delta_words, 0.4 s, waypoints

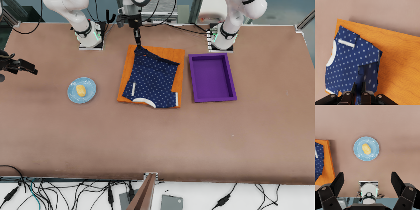R -573 606 356, 5 99 13, -100 4 6, 89. L -116 789 642, 7 88 -46, -13 47 88, 12. Camera 1050, -1 95 32, 100 1 0

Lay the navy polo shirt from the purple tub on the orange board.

L left 13 down 90 away 83 tipnear 16 cw 7 tipright 1 close 12
